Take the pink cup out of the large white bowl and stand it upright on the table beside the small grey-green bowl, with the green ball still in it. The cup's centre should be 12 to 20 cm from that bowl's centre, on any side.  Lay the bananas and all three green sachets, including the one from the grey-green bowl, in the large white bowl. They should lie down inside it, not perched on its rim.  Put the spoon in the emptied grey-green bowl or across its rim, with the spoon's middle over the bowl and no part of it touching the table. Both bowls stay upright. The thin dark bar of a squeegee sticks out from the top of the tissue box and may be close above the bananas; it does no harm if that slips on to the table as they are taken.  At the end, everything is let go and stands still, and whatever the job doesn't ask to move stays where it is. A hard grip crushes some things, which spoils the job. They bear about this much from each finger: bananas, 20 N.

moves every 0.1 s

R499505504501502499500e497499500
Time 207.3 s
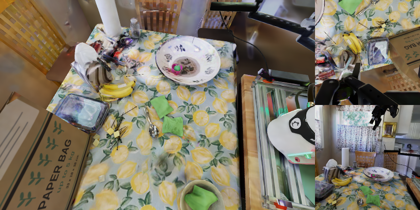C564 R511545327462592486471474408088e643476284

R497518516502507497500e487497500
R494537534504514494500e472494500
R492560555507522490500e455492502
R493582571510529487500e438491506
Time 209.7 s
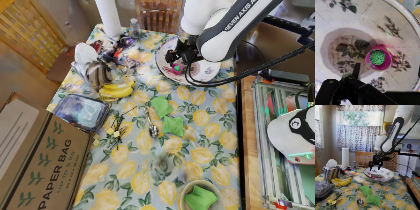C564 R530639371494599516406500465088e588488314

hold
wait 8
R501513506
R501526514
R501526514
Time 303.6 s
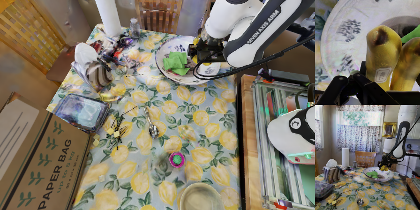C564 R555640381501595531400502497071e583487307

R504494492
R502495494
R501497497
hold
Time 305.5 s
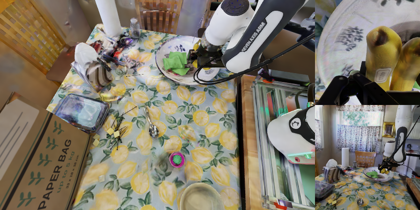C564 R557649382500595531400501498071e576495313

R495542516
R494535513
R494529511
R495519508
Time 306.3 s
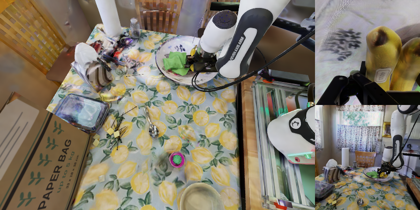C564 R556660386500595531400501497073e569505320

R497503500499502502517
R498503500499501501514
R499503499
R501502498
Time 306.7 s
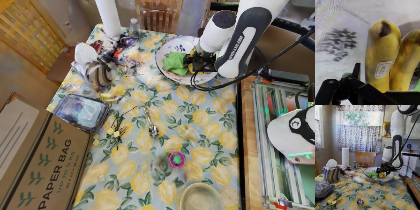C564 R555660387499595531400499499088e570505321

R502502498
R502501499
R502501499
R503501499
R503501499
R503501500
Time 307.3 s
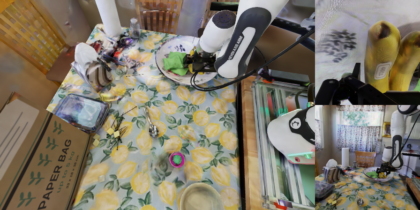C564 R555661387499595531400499499088e570505321

R502488496
R502476492
R503456485
R503438479
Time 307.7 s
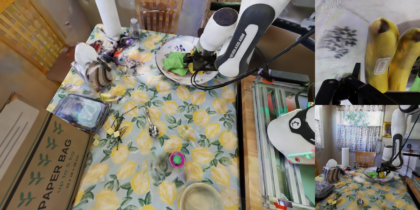C564 R555657387499595531400500498088e572502319

R504434475
R504438473
R505457475
R506474480
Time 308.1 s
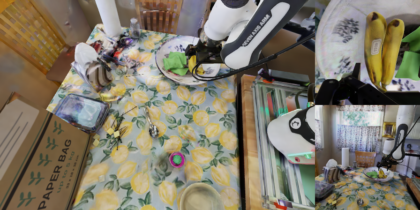C564 R554642383499595532400500498088e580490309

R506486486
R505492491
R504494494
R502495495
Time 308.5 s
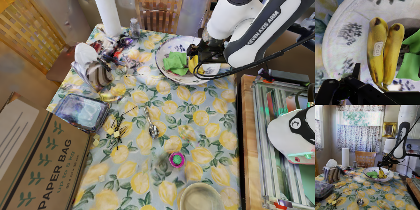C564 R556640380500595531400500499088e583488308

R500495496
R500496498
R500498500
hold
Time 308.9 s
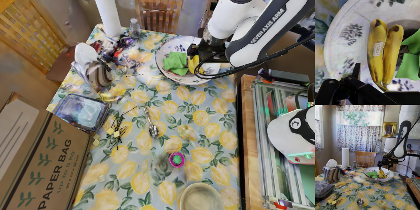C564 R556639379500595530400500498088e584487307

hold
hold
hold
hold
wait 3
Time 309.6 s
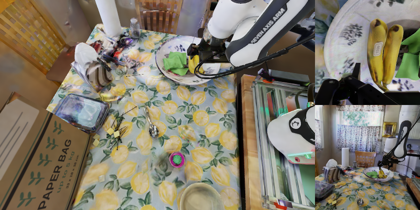C564 R556639379500595530400500498088e584487307

hold
R492502497e495502498
R471505486499497499500e491504495
R440509465496493498500e485506489
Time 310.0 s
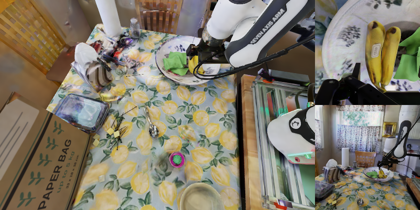C564 R555639379500595530400500498088e584487307

R408512437493489497500e479508482
R385512407489487497500e474510476
R412510425491490498500e478509480
R414509407489489497500e478510479
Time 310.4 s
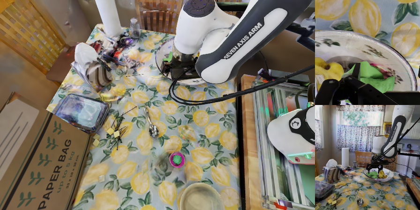C564 R523641354498598520401501485088e579488300

R421509390487487496500e479511479
R442508414489489497500e483509485
R444505400487489497500e483510483
R456504403487489497500e484509484
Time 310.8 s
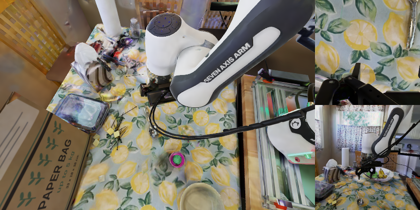C564 R504641325498600508403501475088e576489295

R465504417489491497500e486509487
R477505445492493498500e488508491
R488507473495496498500
R495508492497498498500
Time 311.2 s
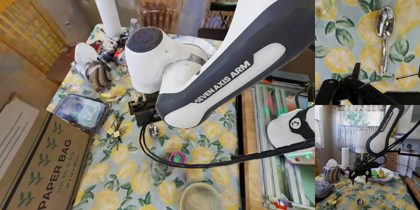C564 R497640309499600502405500469088e574490292

R497508497
R497508497
R497507497
R497506497
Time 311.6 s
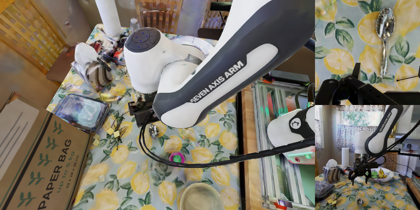C564 R496642308500600501405500468088e573490292

R498504498
R499502498
R499500498
R500499498
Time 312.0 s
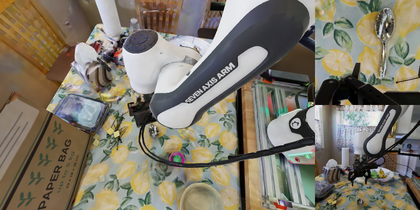C564 R496643308501600500405501468088e572491292

R500499498
hold
hold
hold
